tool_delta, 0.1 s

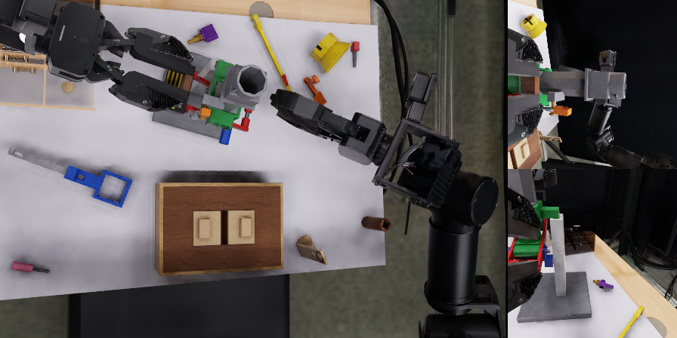R 259 680 130, -77 46 44, 46 88 -12, 27. L 96 618 140, 96 16 -23, -24 1 -97, 21. Camera 876, 30 95 4, 95 -30 0

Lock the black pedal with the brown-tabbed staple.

R500500500500500500499 L492496503499500498479
